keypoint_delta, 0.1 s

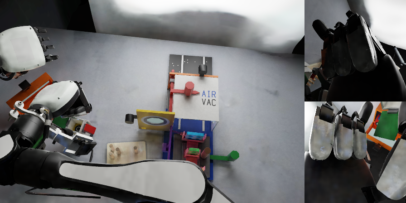R -198 618 223, -32 94 9, -23 2 -97, 41, tips 46 104 69, 49 37 74, 28 75 5, 41 72 -10, 52 72 -28. L -306 582 373, 9 100 0, 89 -8 44, 42, tips 35 -104 74, 36 -36 77, 22 -73 10, 36 -72 -4, 50 -71 -18. Camera 731, 0 91 41, 100 0 0

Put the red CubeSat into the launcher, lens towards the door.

R500499500501499507498499494t500500500i500500500 L500500500505500502495501497t500500500i500500500
